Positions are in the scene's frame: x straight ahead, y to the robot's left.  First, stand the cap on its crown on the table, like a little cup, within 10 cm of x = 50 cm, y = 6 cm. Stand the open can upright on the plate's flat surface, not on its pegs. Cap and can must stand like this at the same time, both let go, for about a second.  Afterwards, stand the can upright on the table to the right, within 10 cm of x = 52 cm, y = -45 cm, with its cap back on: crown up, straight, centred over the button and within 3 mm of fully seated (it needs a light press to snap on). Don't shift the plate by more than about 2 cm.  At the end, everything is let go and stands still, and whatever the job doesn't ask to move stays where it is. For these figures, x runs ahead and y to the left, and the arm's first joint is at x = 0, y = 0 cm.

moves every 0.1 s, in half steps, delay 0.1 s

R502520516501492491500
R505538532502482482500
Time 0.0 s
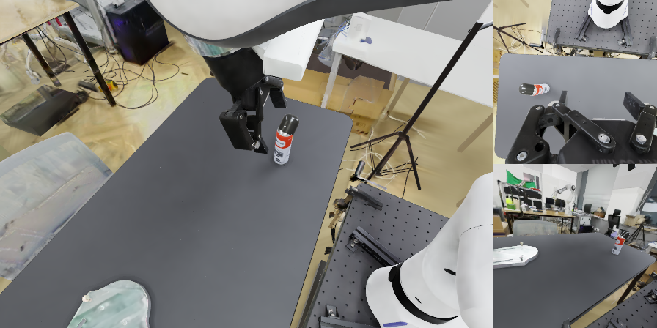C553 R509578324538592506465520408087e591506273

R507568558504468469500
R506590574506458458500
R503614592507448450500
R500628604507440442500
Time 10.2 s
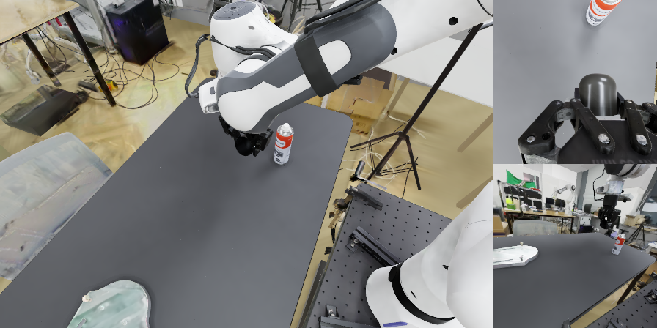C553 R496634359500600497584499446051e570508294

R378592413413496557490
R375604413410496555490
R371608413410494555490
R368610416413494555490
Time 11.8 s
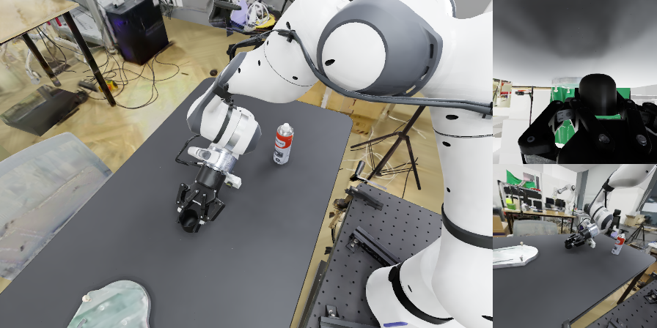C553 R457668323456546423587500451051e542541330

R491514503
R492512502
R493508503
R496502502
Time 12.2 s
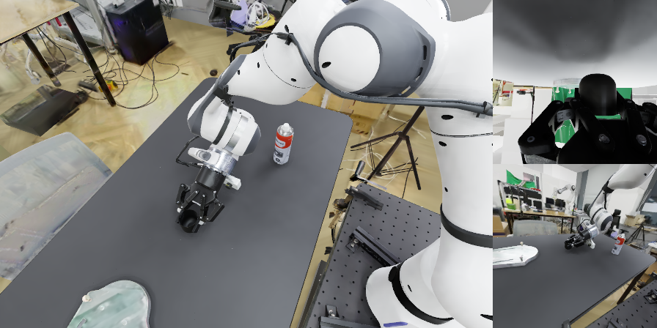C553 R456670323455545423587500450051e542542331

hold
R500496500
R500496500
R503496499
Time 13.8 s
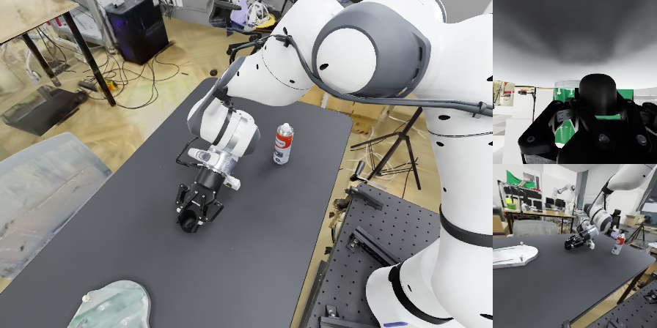C553 R456671323455546423586501449051e542544332

R499526497e504524522
R501524498
R503520499
R506518499
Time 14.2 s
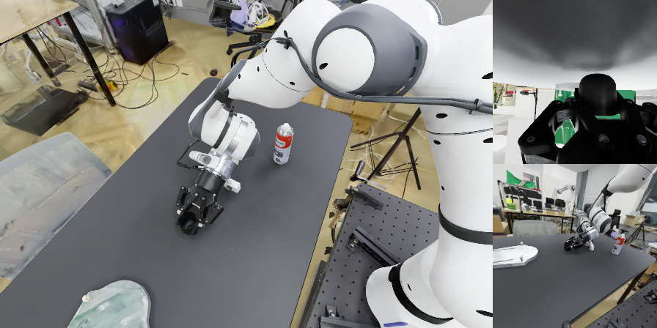C553 R456673323453545424585501448051e542545333

R504514498
R503514499501494498490
R503512499501494498490
R503512499
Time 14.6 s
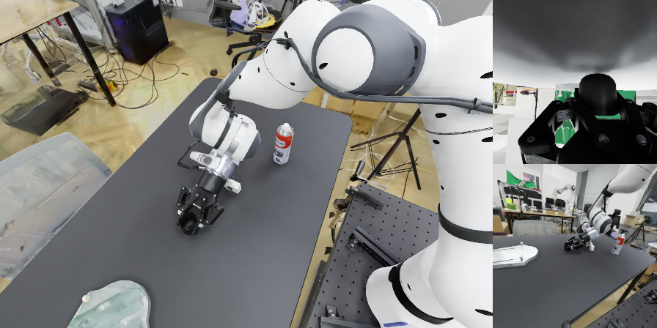C553 R456673323453545424586501448051e542545334

R503512499
R500508500
R500506500
hold
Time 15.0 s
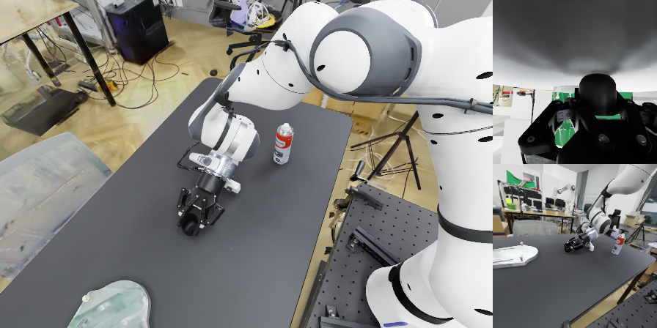C553 R456675323455546423587501450051e542546334

hold
hold
hold
R500500500498500499536
R500500500498500499536
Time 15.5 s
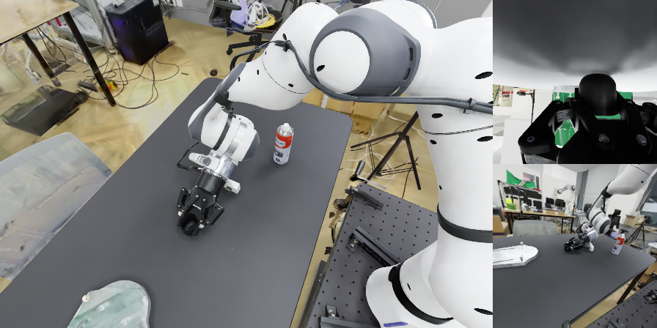C553 R456675323455546423587501450051e542547335

R500500500498500499536
R500500500500500500527
R500496500500500500518
R500494500500500500508
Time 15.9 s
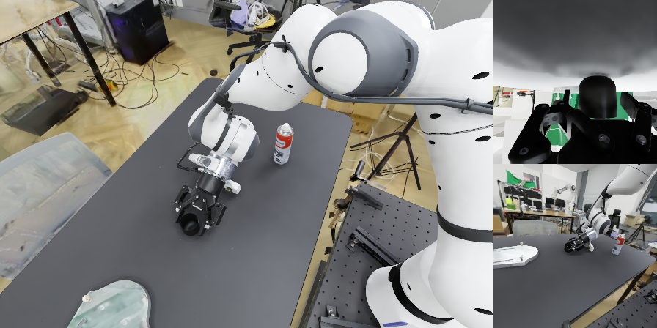C553 R456676323455546423587500450083e542547335

R500494500
R500496500
R503496499
R503496499
R503496499
R503496499
R503496499
R505478503
R508460510
R523436520496504495500
R538420526492508490500
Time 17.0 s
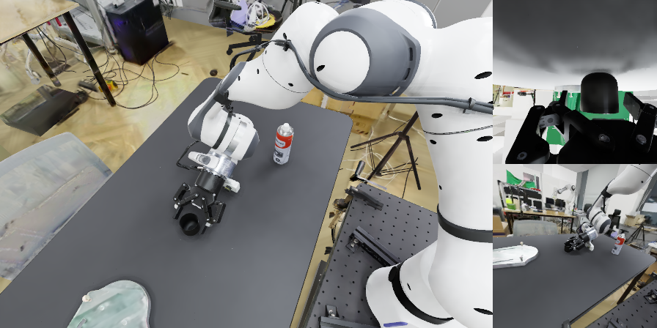C553 R456673324455545423586500450087e543546335

R565408532482518481500
R587402535476526472500
R613406540465540459500
R629410541457548449500
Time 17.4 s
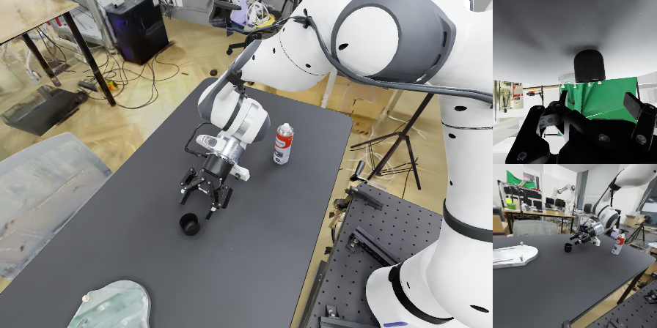C553 R463661331453543423581486443087e549538333

R639414538449556444500
R640416536445562442500
R632422536441564441500
R624426538438566441500
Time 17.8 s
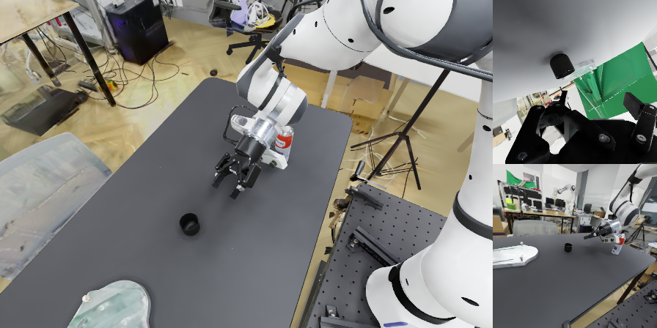C553 R483650339445539426554450433087e560528330

R610438540435564446500
R598448544431564449500
R586462548428564454500
R578472553425564457500
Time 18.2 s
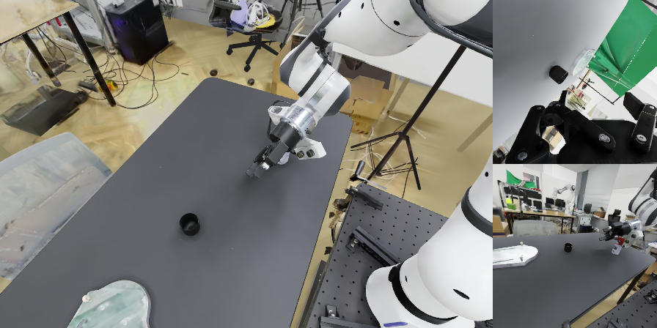C553 R502642346434534433514418444087e570522326

R573480556423564460500
R576496556418564457500
R579508551414566459500
R576512549413566461500
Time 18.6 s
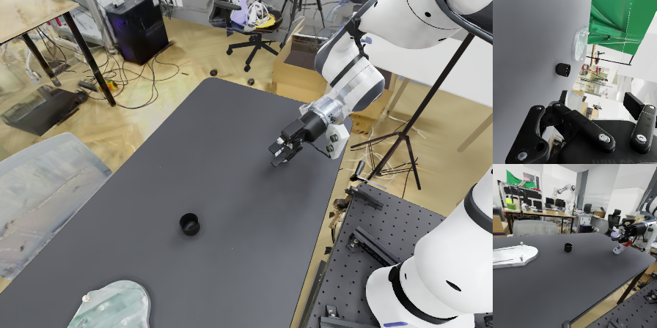C553 R516637358421528446478404484087e577521326

R571506555415564462500
R570498564416564463500
R571492570418564464500
R571490570419564462500
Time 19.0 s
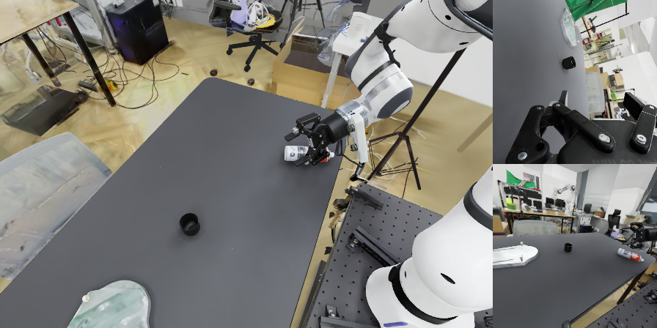C553 R528638366412526461460415534087e582521327

R570492571421564464500
R567496572421564464500
R553516582418562464500
R545534588416562467500
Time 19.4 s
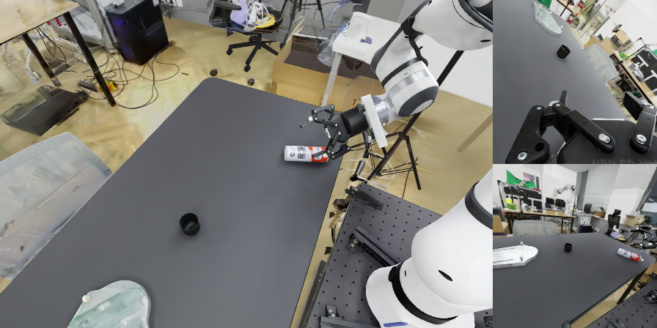C553 R540638377408531476463446575087e585520326

R527554593420556475500
R513570598424550480500
R505580593434542487500
R500588587443536491500
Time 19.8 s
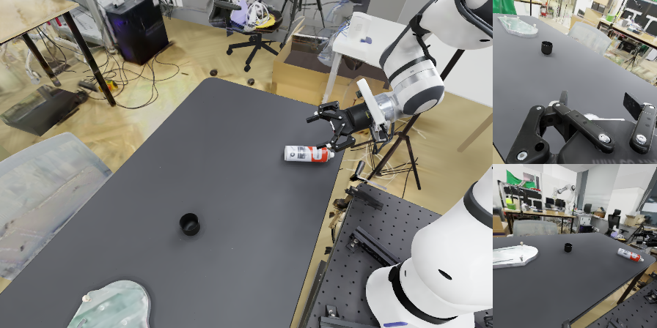C553 R543643388407534488481483597087e585523329

R498570564463524494500
R497552544478514497500
R494532530489508498500
R494518523494506498500
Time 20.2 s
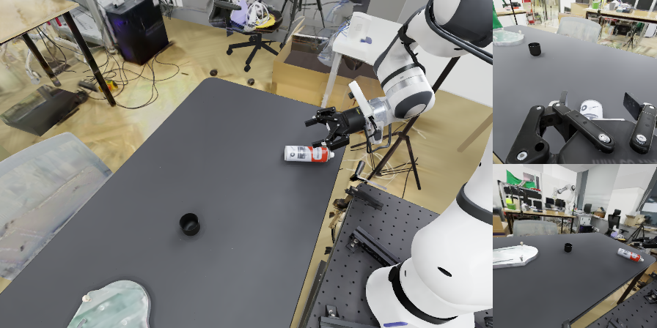C553 R544651394407534490488498599087e584528336

R494510520498506499500
R495508518
R495510514
R497512508
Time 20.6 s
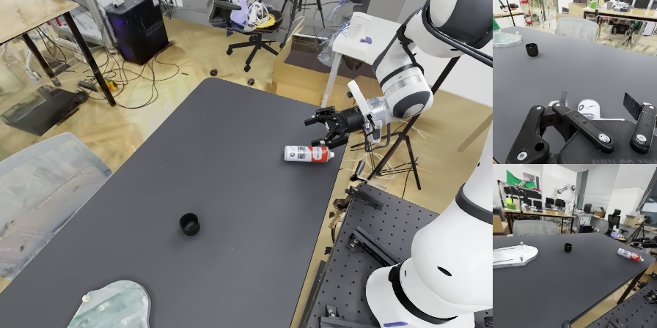C553 R543651395406534491490499600087e584529337

R498510503
R499506502
hold
hold
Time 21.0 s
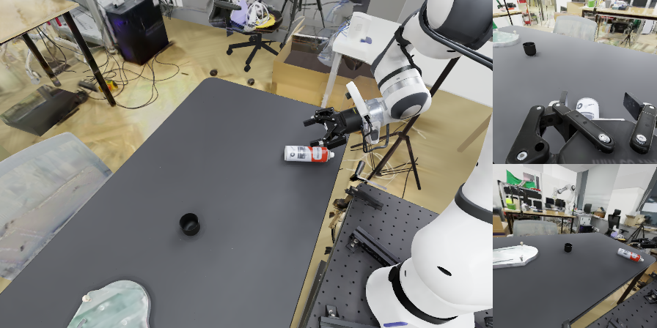C553 R543652396407535492491499600087e583530337

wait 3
R502498497512492496500
R505498496524486490500
R508496496543474483500
R514490490556464478500
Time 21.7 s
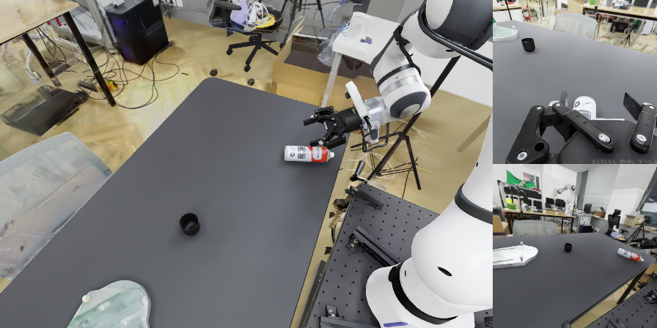C553 R543653397408539492488491599087e583529336

R519484486571454473500
R523480484581450470500
R525478481586446469500
R527478475587444467500
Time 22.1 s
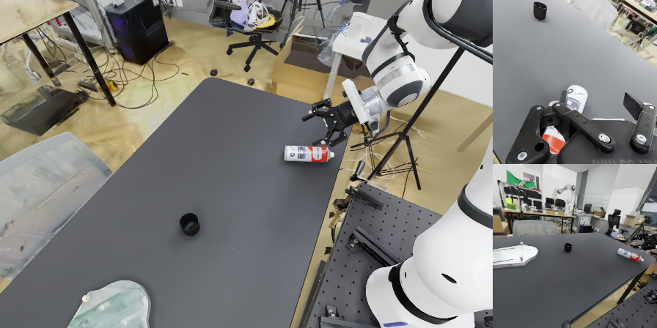C553 R544653399416553490467465588087e581525332

R527482470586438469500
R528484469583434469500
R530488467578428473500
R531492468576424474500
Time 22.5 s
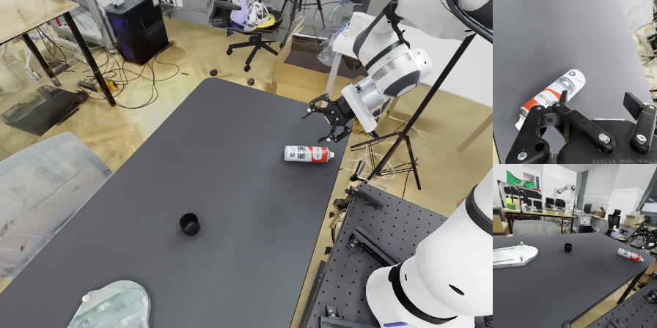C553 R547652399430571494435440547087e579518323

R530496470573418474500
R529498471568414474500
R527500475566412474500
R526502476566410474500
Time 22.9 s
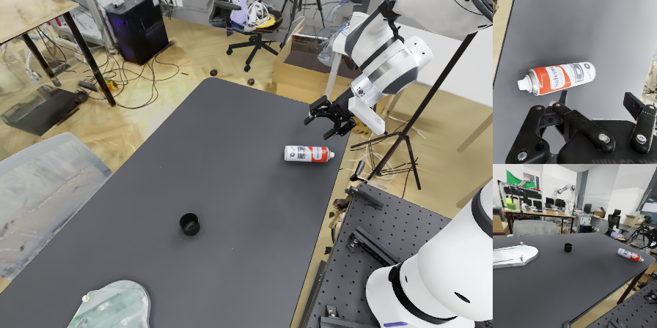C553 R550652398441580495419441503087e579515318

R526506476563408478500
R527508475561406478500
R528510476557404480500
R529512479553402482500
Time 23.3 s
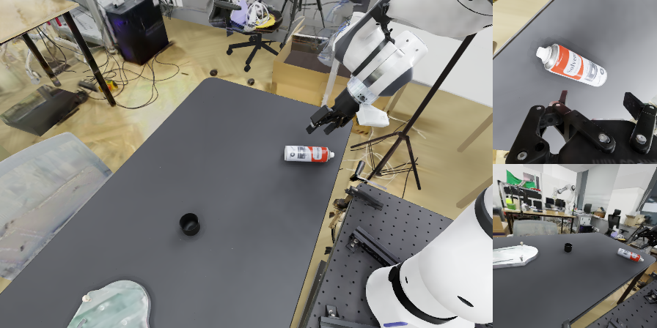C553 R554654397453588499426460446087e578514315

R528514480552398484500
R528516480549396485500
R527516482543402486500
R527516482541410486500
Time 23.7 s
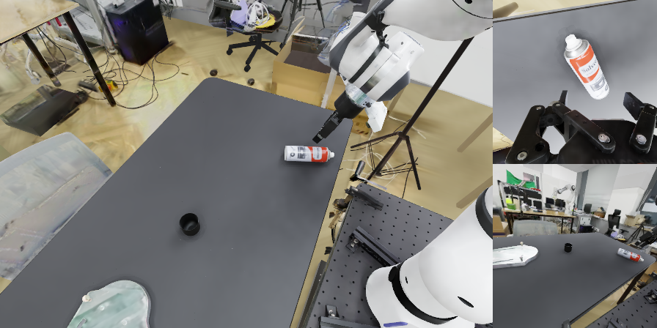C553 R556657396460592500459482411087e578514314

R524514485534422489500
R523514484528432490500
R520510485520454492500
R518506488512470493500
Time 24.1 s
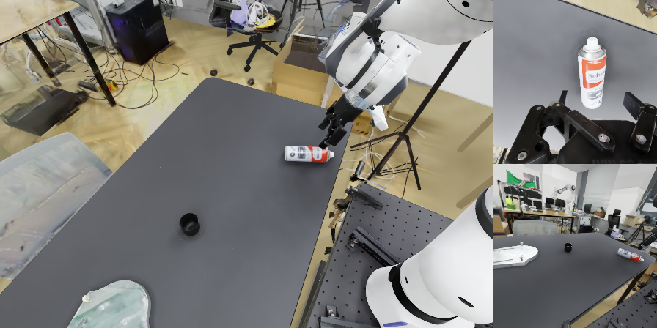C553 R558659396464593502486496401087e578514314

R516502487507482497500
R515500488504486498500
R515500488504488498500
R515500488501490498500
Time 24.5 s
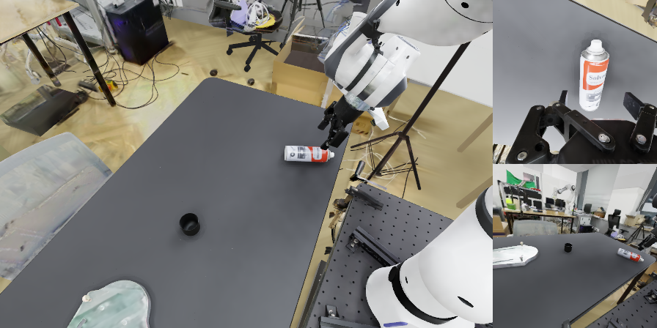C553 R558659395465594502493499400087e578514314

R512500489501492498500
R507498493
R502496494
R499494497
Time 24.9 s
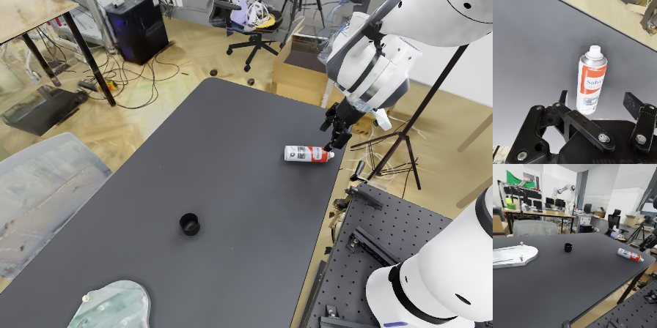C553 R560660394466594501497500400087e578513314

R498494499
hold
hold
hold
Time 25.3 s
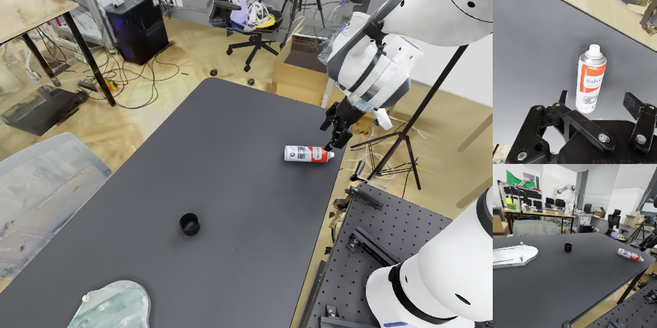C553 R560659394465594502497501400087e579513313

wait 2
R496516499
R488532499
R481554499500504500500
R476572503
R482568505
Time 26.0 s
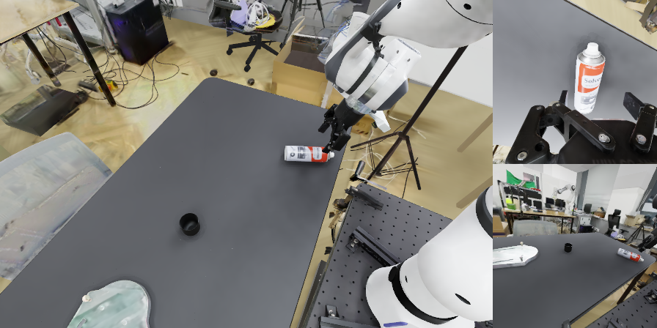C553 R558661393465594501497500400087e578514314

R484568509
R486562517
R485556522
R487548523
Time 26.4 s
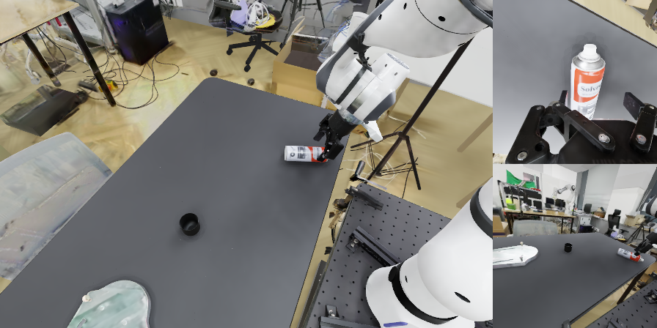C553 R556669391466594501496500400087e575517320

R488544521
R490538522
R490536522
R491534520
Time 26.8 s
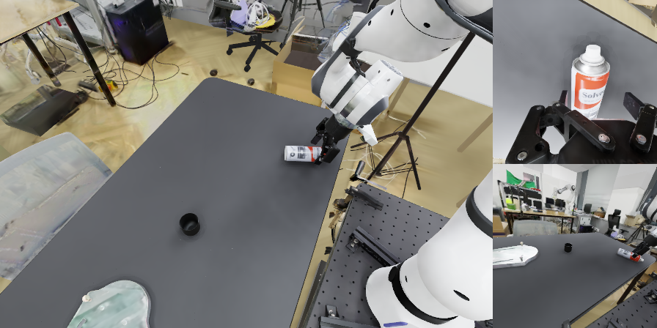C553 R555673391466594501496499400087e573519323

R491532520
R492532519
R490532518
R492528519
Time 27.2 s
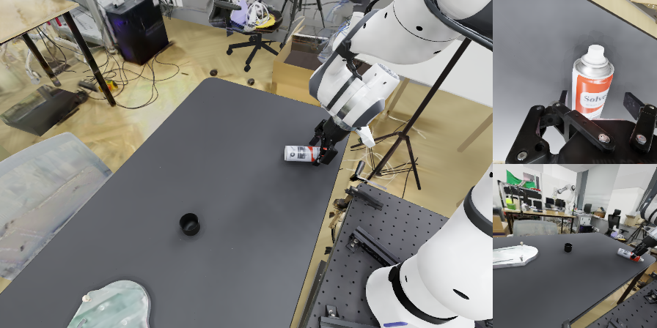C553 R554676392466594501496499400087e573521325

R495524518
R495518518
R496516517
R496516517
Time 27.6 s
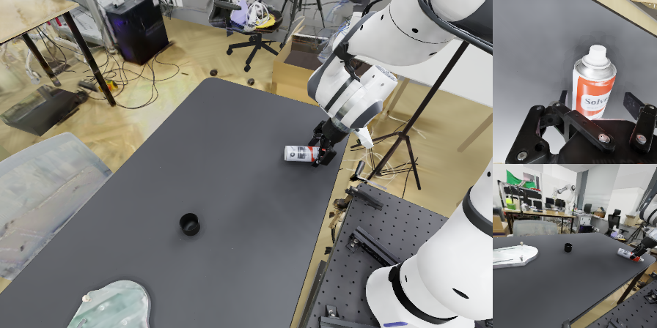C553 R554677392466594501496499400087e572522326

R496516517
R498514513
R499512509
R499508504
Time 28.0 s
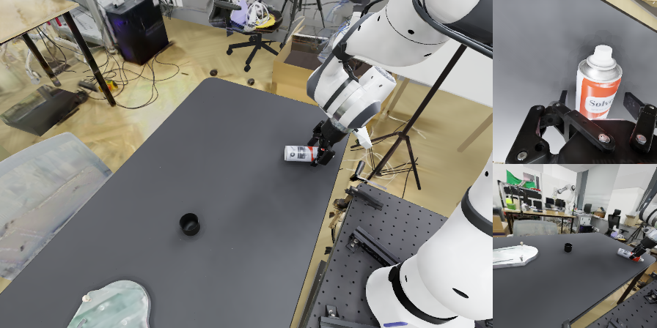C553 R553679394465594502496500400087e572523328

hold
hold
R500496500
R500494500
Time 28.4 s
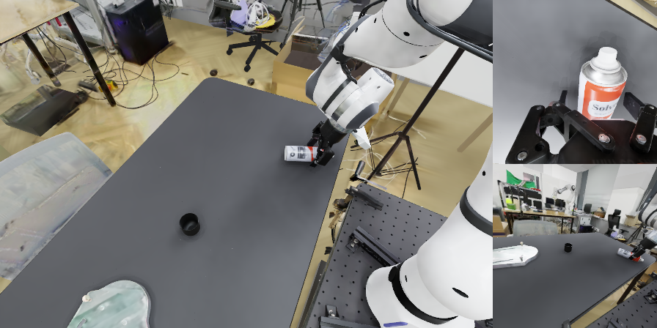C553 R553680394466594502495500400087e571524329

R501496498
R499496497
R499496497
R499496497
R499496497
R499496497
R499496497500500500460
R499496497500500500460
R499496497500500500460
R499496497500500500460
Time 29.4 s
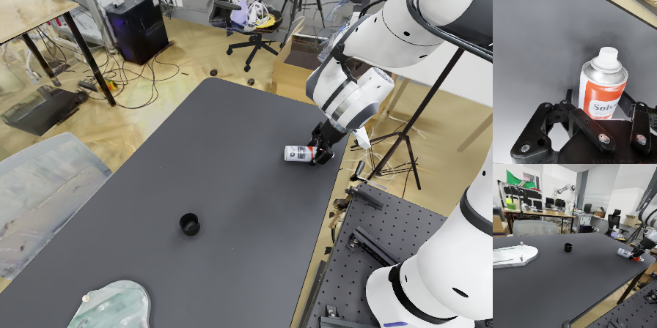C553 R553679394465594502495501400068e571524329

R499496497500500500460
R501498496500500500460
R499498497500500500460
R499498497500500500460
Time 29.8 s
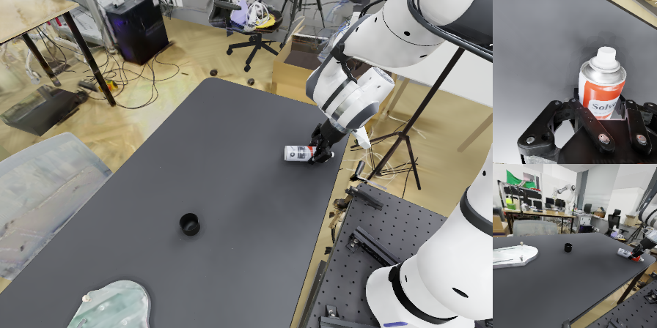C553 R553679394465594502495501400053e571523328

hold
hold
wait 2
R501482503
R501466503
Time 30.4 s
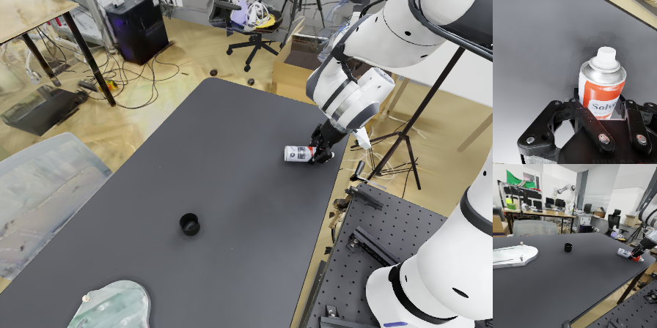C553 R553679394465594502495501400053e572523327

R500442500
R502422497
R493404486493504500490
R482394473487508501490
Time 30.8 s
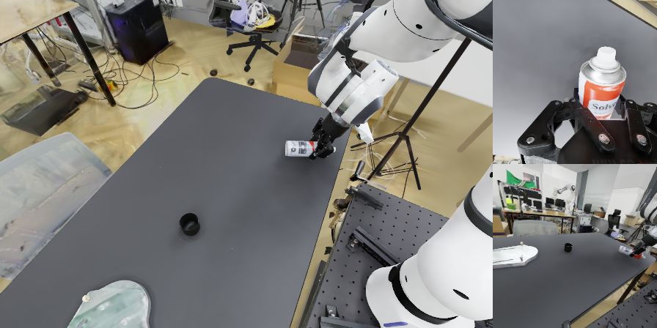C553 R553671395466594504496502400053e573519322

R459394450477518502490
R442398432470526502490
R420408408458536501490
R407416391450544500490
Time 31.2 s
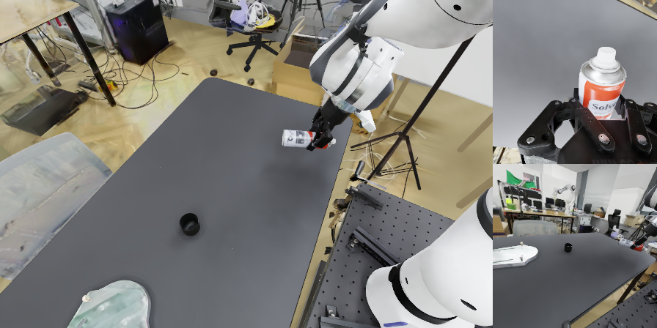C553 R545656389465593497486491401053e576512310

R396424382442550500490
R392426377439554497490
R390430377437556496490
R388434376437556494490
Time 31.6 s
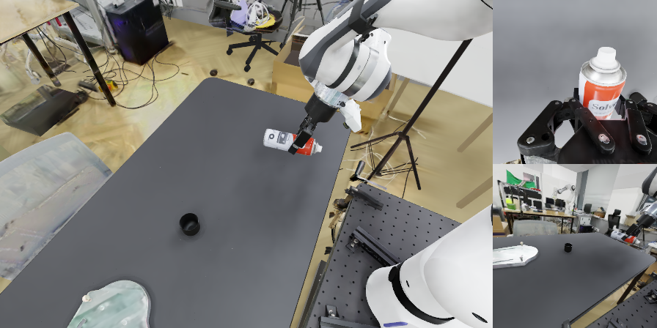C553 R530646374461590482465467412053e578508300

R387440378436556488490
R382446377434556487490
R377456379433554481490
R375464377430552479490
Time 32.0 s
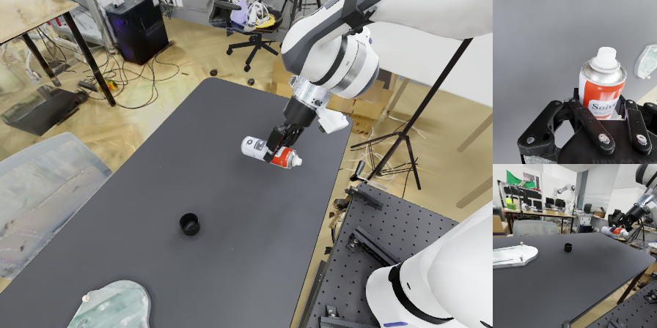C553 R512637356457584466443446438053e579507294

R371472380427550475490
R369476383425550471490
R366480388425548469490
R362486390423548467490
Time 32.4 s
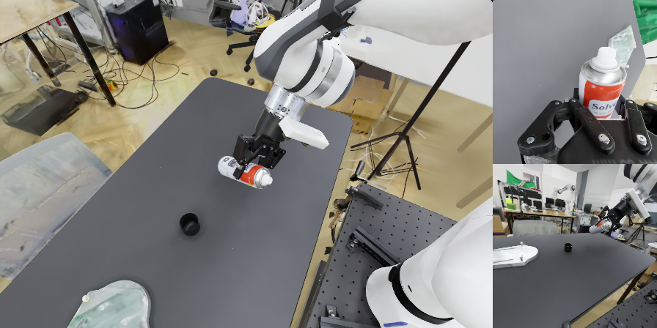C553 R492631334455573449424439479053e575507293

R359494391425544469490
R359498391427540468490
R357506390432534469490
R356512388436528469490
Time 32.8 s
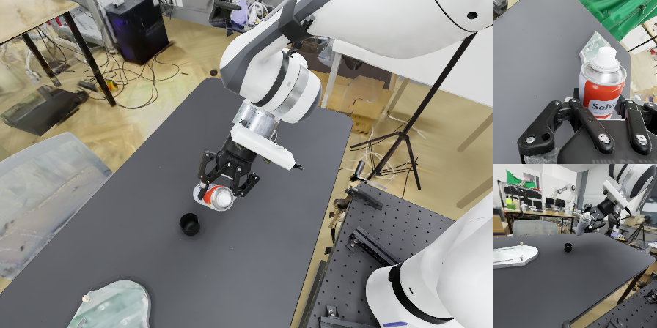C553 R475630318452562438416447512053e569509295

R354518387442522468490
R352524386445518468490
R351530388446516469490
R347534390449516468490
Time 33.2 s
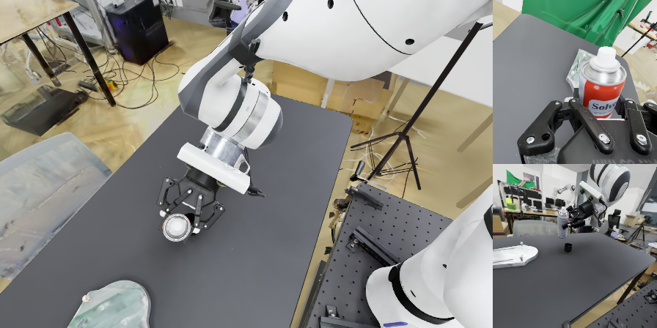C553 R454631297453550427412467534053e557514299

R350542394452516470490
R350546397455516470490
R362554407460514473490
R373560417465512477490
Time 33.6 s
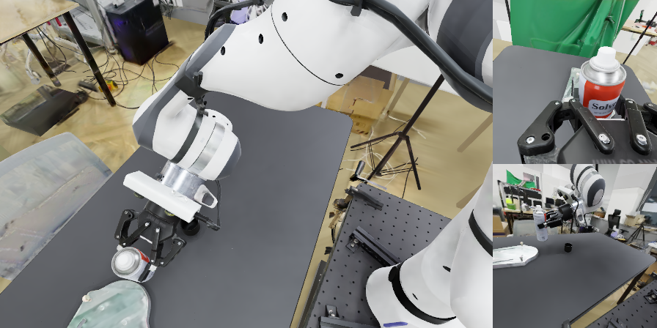C553 R438634282454542422412483544053e546520303

R394566438472510481490
R411568452477508484490
R431566470483506489490
R445560482487506491490
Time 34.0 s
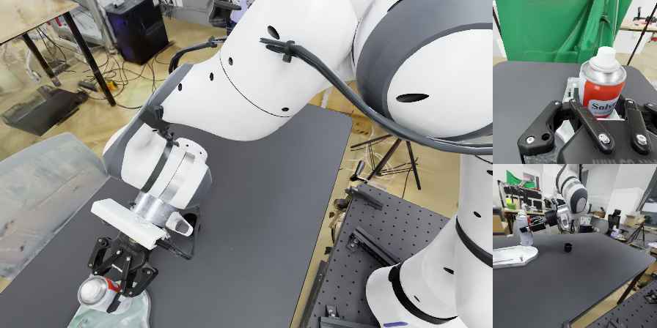C553 R425643271454537419412495548053e535530305

R458544491490506493490
R467528495492504494490e468534500
R475518498493504496490
R479512498493502496490
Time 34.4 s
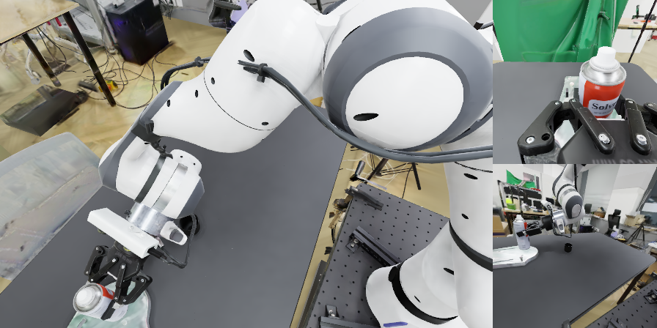C553 R422647270453536419413497549053e531534307

R482512498493502496490
R484512499494502494490
R487512498493502496490
R491510499
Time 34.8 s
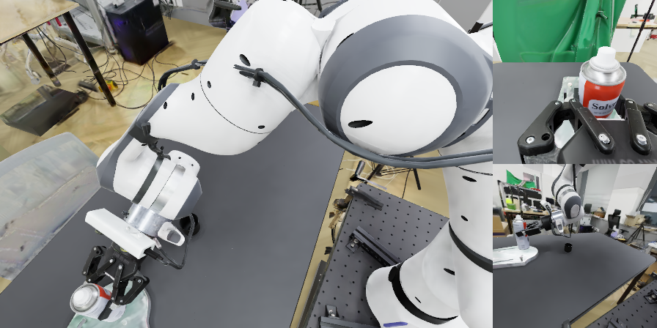C553 R421647270453536420413498550053e530535306

R496504499
hold
R500496500
R503494499
